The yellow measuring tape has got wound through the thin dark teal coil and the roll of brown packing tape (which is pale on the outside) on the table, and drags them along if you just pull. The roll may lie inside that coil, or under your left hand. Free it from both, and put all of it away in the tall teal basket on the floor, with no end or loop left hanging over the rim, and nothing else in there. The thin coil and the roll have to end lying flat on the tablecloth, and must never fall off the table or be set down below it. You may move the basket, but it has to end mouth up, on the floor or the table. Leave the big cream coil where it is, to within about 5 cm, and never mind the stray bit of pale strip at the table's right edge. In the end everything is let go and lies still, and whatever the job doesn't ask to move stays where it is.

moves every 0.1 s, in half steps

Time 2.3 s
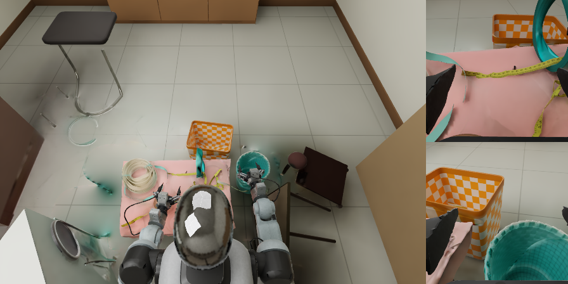C557 R550792407485528595599498516092e574786246 L447796377516529594599498484093e423768214

R496490489500492498460 L500502500500500500460
R492480478501486496460 L498502498498498500460
R486456453501472492460 L497504495498496500463
R473438432500458490461e612444473 L499506494496494499482e482492501
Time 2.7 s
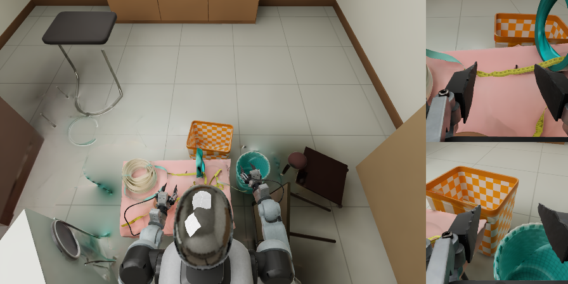C557 R546787400471529591595496531049e584782243 L447797377514530594599497486052e423768214

R475424422502450486474e631428481 L498510489494492501494e478492500
R472422420503448484484 L500510488494492501500
R468442429503448484495 L499514486492488501500
R464458441502448486500 L497516485490486500500
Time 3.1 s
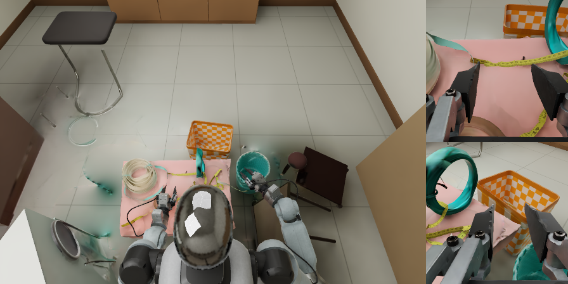C557 R538774384442531575576488564028e606768243 L445800374506535593600498494049e423767213

R463490457495452481500 L497514485490486498500e498498500
R464512471490456474500 L495514485492486501500e489498502
R458532484485458469500 L499516484492488501500
R456548494484460467500 L499514486492488501500
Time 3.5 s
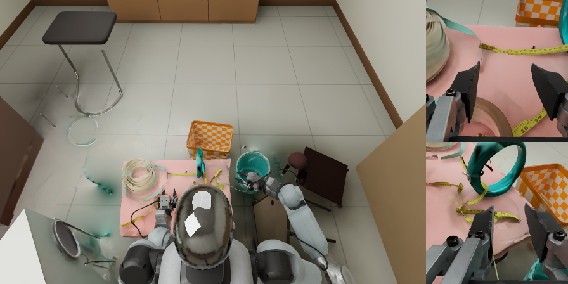C557 R531776378429546554552483584028e620759256 L444802372498541591600498503049e424767213

R452566506484460467500 L496512487492488501500e495502505
R449578511482460466500e510478650 L498510489492490499500e482502509
R449584515482460466500e485490654 L501506492494492499500
R450584518484460467500 L499506494496492499500
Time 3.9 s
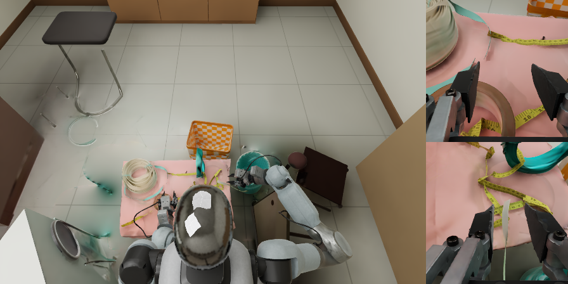C557 R519793379432570522517485597028e621755288 L442805369490546588599498512049e424768214

R448580517483464471500 L499506494496494499500e486504510
R451576516483466471500 L499506494496494501500e473502514
R461562513486472475500 L501502496
R467548512489476482500 L504502499498498500500
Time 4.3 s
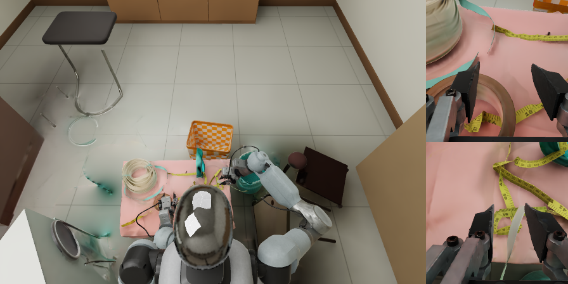C557 R510807380444583500492495600028e610755312 L442807368486548587599499516049e422769215

R482534511492486486500e477470561 L498502498
R488524508495492491500e490466545 Le478500512
R501514504499496494500 Le476500512
R504506503 L502498502
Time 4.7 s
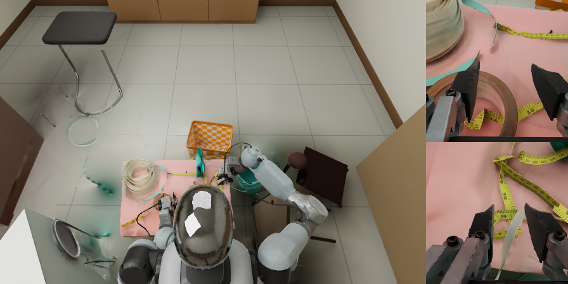C557 R508811381449586495486498599028e607751320 L441807367486549586599499517049e419769216

hold
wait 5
R492510499 L503504494498498500500
R486520500 L504510489
R478536496 L505520481494500499500
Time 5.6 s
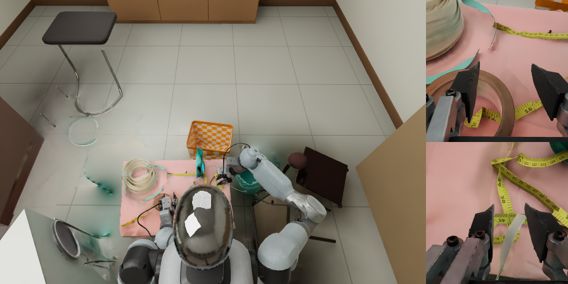C557 R506813382449586495486497599028e606751320 L442808367486549586598499517049e420768216

R476548496e488506508 L503530472490500498500e481486495
R477548494e488502510 L502534476490500498500e478490500
R482544497 L503530484492500499500
R488530500 L502532488494500499500
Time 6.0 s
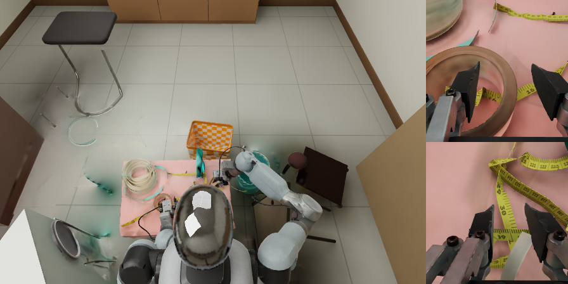C557 R502821381449586495486498599028e604753321 L443813363486553583598498517049e417767216

R492526499 L501532492494500501500
R498522500 L501526494
R498520498 L501518496e488500508
R501514496 L500510498e487498506
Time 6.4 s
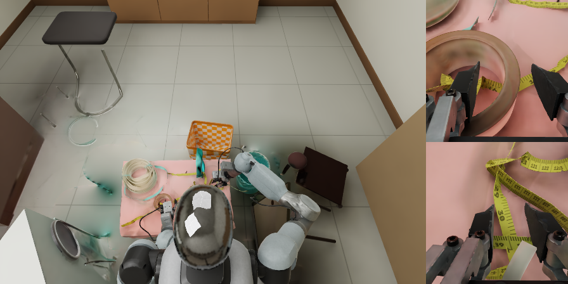C557 R500823382448586495486497599028e602754322 L443817362486555582598499518049e417767216

R503514496 L500506500
R505514495
R505514495
R505514495
R505514495
R505514495
R505514495
R505514495
R505514495
R505514495
R505514495
R505514495
R505514495498500498472 L500500500498500500460
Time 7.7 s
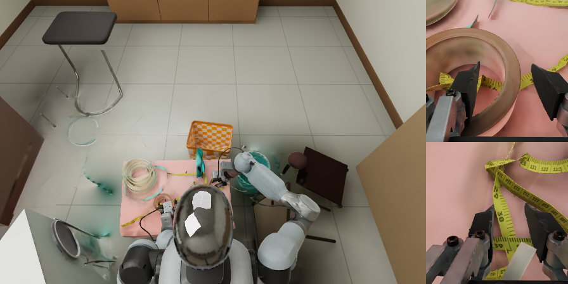C557 R500823382448585495486497599025e602754322 L443818362486556582598499517045e416767217

R505514495498500498472 L500500500498500500460
R507512497498502498480 L500496500500500498461
R506508499 L500500498500500498478
R506508499 L500502498500500500478
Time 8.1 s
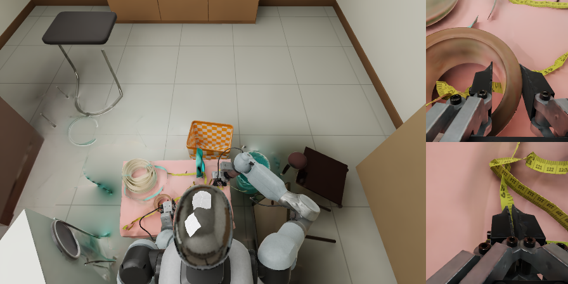C557 R500824381449586495486498599003e602754322 L443817362486556582598499518023e416767217

R504508499 L500502498500500500478
R504508499
R504508499
R506508499
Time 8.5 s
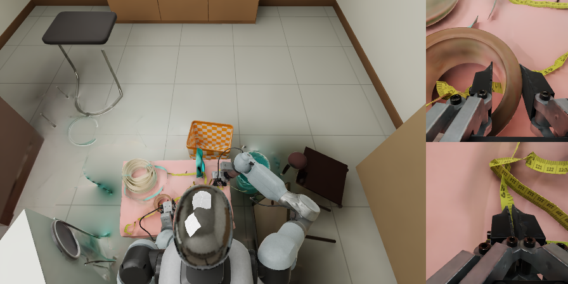C557 R500824381449586495486498599003e602754322 L443817362486556582598499518023e416767217

R506508499
R504508499
R504508499
R504508499
R504508499
R506508499
R506508499
R504508499
R504508499
R504508499
R514498499499498504497 L499494506
R524490500501496508497 L500486512
R550464507502492521497 L500482514
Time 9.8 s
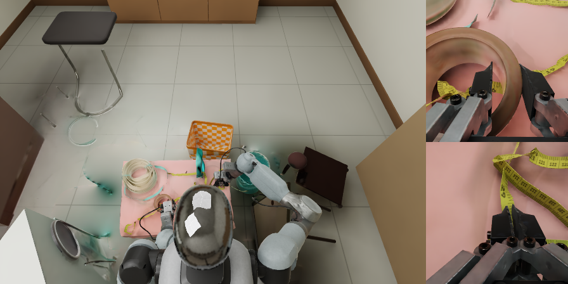C557 R503822381444583493482497598003e604754320 L443818362486557581599499517023e416768218

R565440512505488531497 L499476518
R584432519504488533497 L499478516e487506516
R584430519504488535497 L498480512e483504515
R587424528503506529497e550462470 L503482509
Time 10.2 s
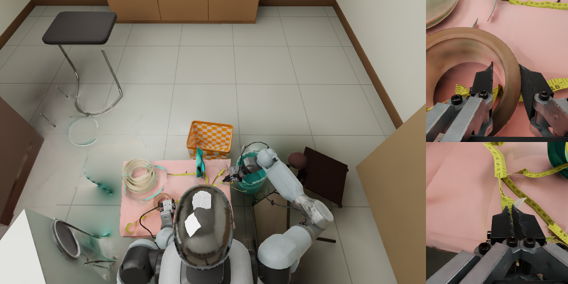C557 R517808383426566489476489596003e613750313 L443817363486557581598499517022e414768219

R593420537498522522497e558454460 L503484509
R595412539497530518497 L500484510
R590406542496534520497 L499486508
R590408540496536520497 L499488506e486500510
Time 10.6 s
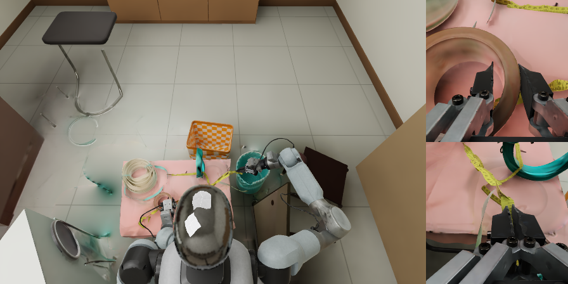C557 R534790391416554505499490599003e624742304 L443816364486556581598499518022e414769220

R588408540496536520497 L499492504e482500511
R584402539495536519497 L502496502
R579398536495538519497
R569390535496536520497
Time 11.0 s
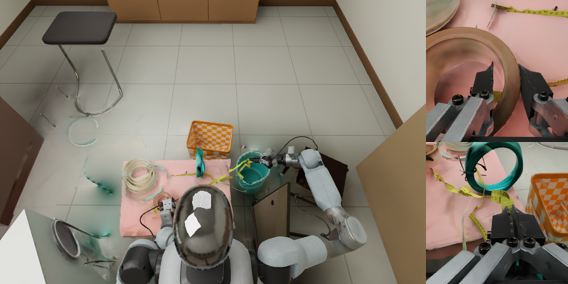C557 R551770400413542526527496596003e631735294 L443815364486556582598499517022e412768221

R562386529496534522497
R550378527493524527497
R542378524491514529497 Le482498511
R534372526492512531497 Le481498513
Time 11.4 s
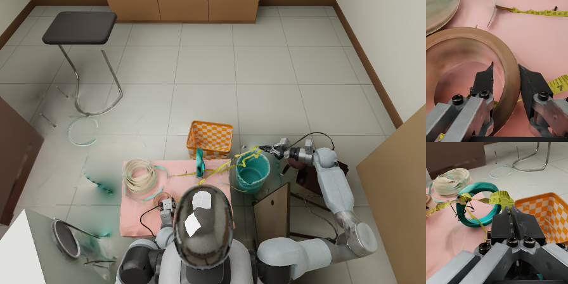C557 R560745405411526537541509591003e634730288 L443815364486556582598499518022e411768221

R532366528492514533497
R522366522492514533497
R517366519492512531498
R511364516493510529498
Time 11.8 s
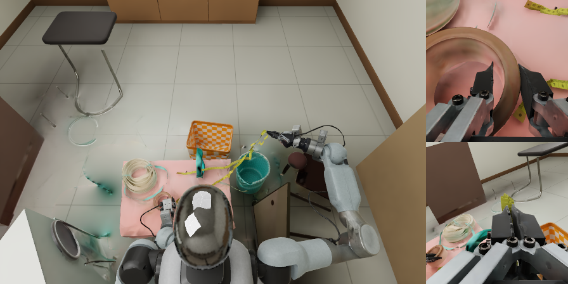C557 R564722410411509544545524586003e635728288 L443815364486556582598499518022e410768222

R509362516494512532498
R507362516494512532498 Le486498510
R504366513492510531498 Le484498511
R500364514498520520498
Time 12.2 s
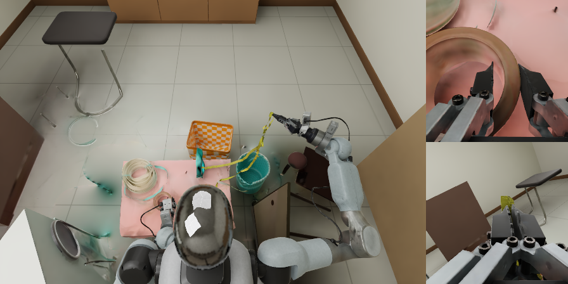C557 R567696415415492552545541579003e635727288 L443815364486556582598499518022e408768223

R498362514505532509498
R493360507508538501498
R489364506509542495498
R483362503509544494498e504474513
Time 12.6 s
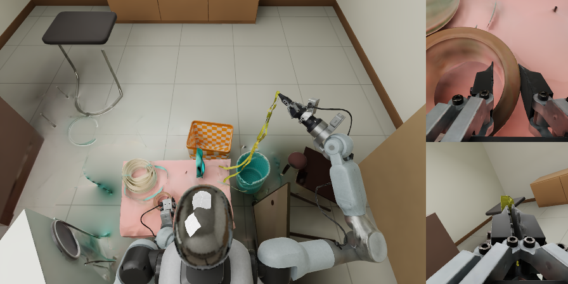C557 R569667421438488577568541561003e636723287 L443815364486556582598499517022e408768223

R483356503511544494498e494482544
R481364503511542496498
R477370504509538497498 Le486498510
R478386500509532495498 Le486498510
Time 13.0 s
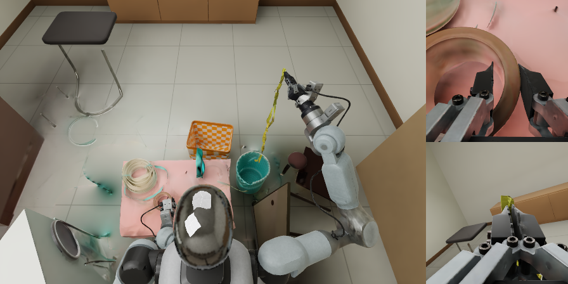C557 R569642424465486593585536538003e632720301 L443815364486556582598499518022e407768224

R480396500509528495498
R486420501507522497498e477456561 L500506502
R484434499504516499498e484452542 L500512502
R496458501502512498498 L500516502
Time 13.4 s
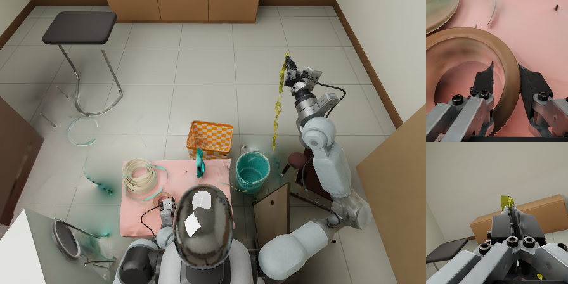C557 R567629425479483596591534525003e628713313 L443816365486556582598499518022e406768224

R494472501502506498498 L500514502
R500486500 L500510502
R498492498e503490496 L500510498
Re505492493 L501510496
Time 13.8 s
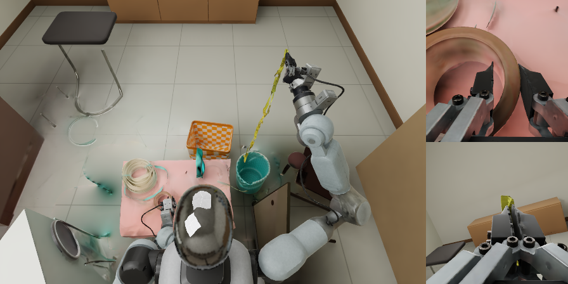C557 R566625425482483597592533523003e627711315 L443816366486555582598499518022e407768225

L501510496
L501510496
L501510496
L501510496
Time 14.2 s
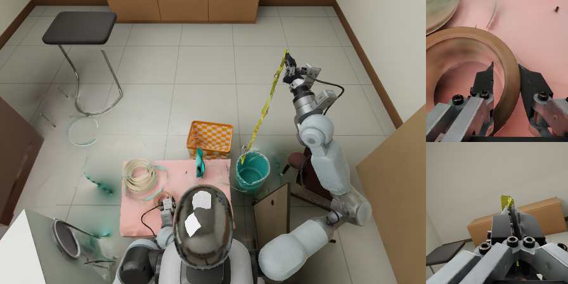C557 R566625425482483597592533523003e627710315 L443816366486555582598499518022e407768225

L501510496
L501510496
L501510496
L501510496
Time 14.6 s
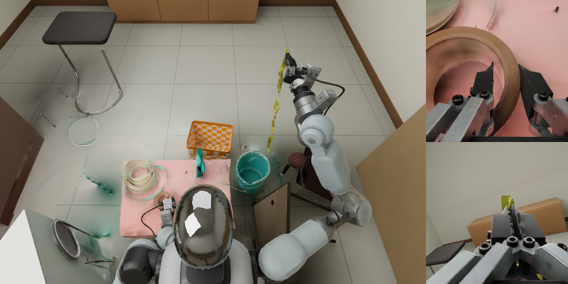C557 R567625425482483597592533523003e627710315 L443816366486555582598498518022e407768225

L501510496
L501510496
L501510496
L501510496
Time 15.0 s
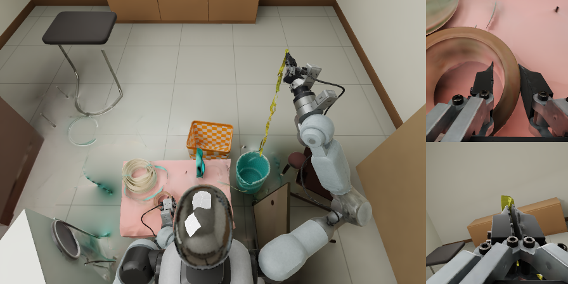C557 R567625425482483597592533523003e627710315 L443816366486555582598499518022e407768225

L501510496
L501510496
L501510496
L501510494
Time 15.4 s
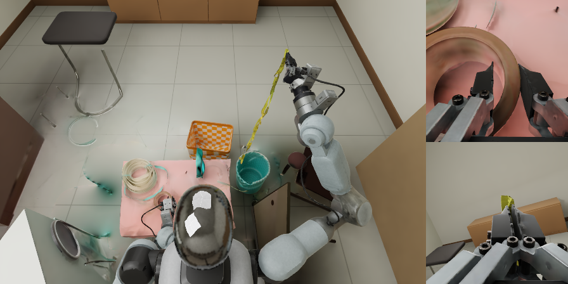C557 R567625425482483597592533523003e627710315 L443816366486555582598498518022e407768225

L501510494
L501510496
L501510496
L501510496
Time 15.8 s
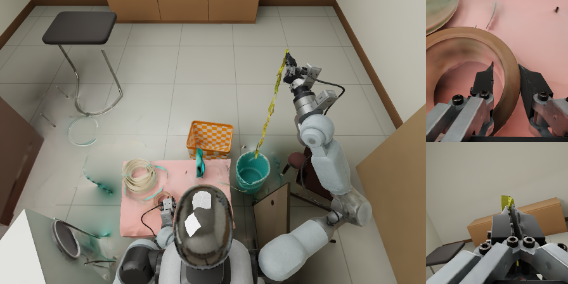C557 R567625425482483597592533523003e627710315 L443816366486555582598498518022e407768225

L501510494
L501510494
L501508496
L501508496
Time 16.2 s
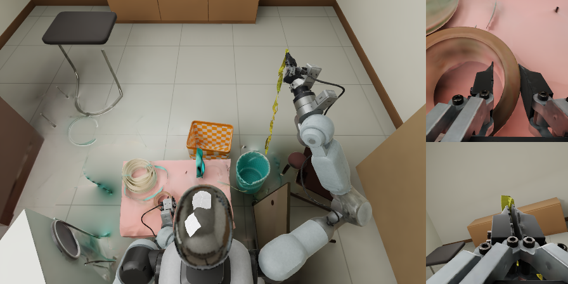C557 R567625425482483597592533523003e627710315 L443816366486555582598498518022e407768225

L501510496
L501510496
L501510494
L501508494
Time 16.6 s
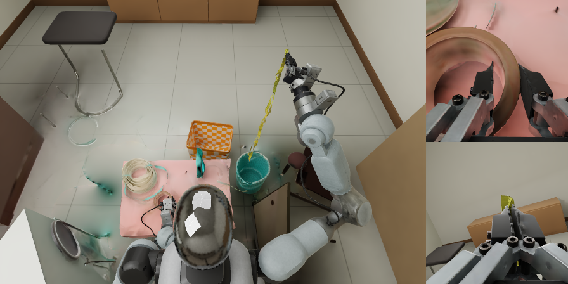C557 R567625425482483597592533523003e627710315 L443816366486555582598498518022e407768225

L501508496
L501508496
L501510496
L501510496
L501508494
L501508494
L501508496
L501508496
L501508496
L501510496
L501510496
L501508494
L501508494
L501508496
L501508496
L501508496
L501510496
L501510494
L501508494
L501508496
L501508496
L501508496
L501508496
L501510496
L501510494
L501508494
L501508496
L501508496
L501508496
L501508496
L501510496
L501510494
L501508494
L501508496
L501508496
L501508496
L501508496
L501508496
L501508494
L501510494
L501508496
L501508496
L501508496
L501508496
L501508496
L501508494
L501508494
L501508496
L501508496
L501508496
L501508496
L501508496
L501508494e523504486
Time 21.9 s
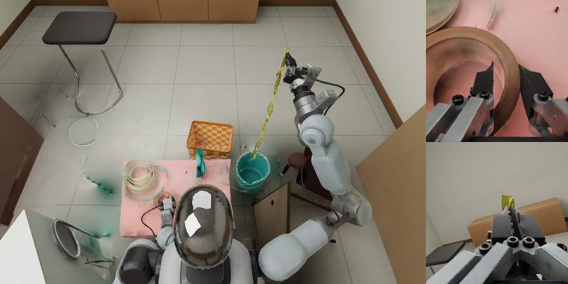C557 R567625425482483597592533523003e627710315 L443816366486555582598499518022e407768225

L501508494e498498502
L499508494e510500492
L501508496e489498506
L499508496e512502492
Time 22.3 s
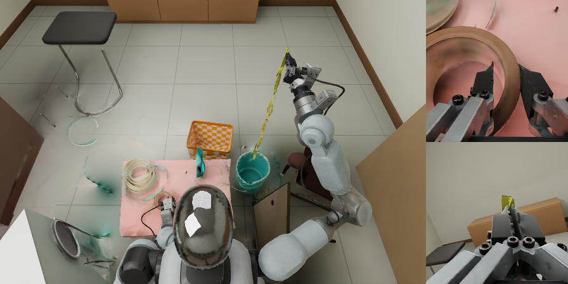C557 R567625425482483597592533523003e627710315 L443816366486555582598498517022e408768224

L499508496e489498506
L499508496e512500490
L499508496e491498505
L497508495e512500490
